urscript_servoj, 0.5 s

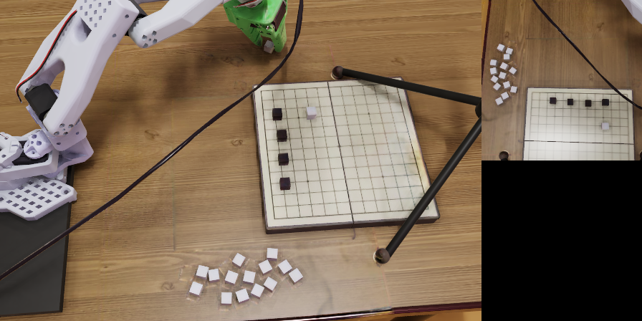R joints -33 49 -44 70 -61, 262 166 18, 20 14 -97, -85 51 -10, 22. Camera 190 -262 526, 4 45 -89, 100 -8 0
servoj([-0.5819, 0.8614, -0.7763, 1.2273, -1.0641])
rq_move(206)

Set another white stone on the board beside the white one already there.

servoj([-0.5826, 0.8348, -0.7170, 1.1762, -1.0652])
rq_move(255)
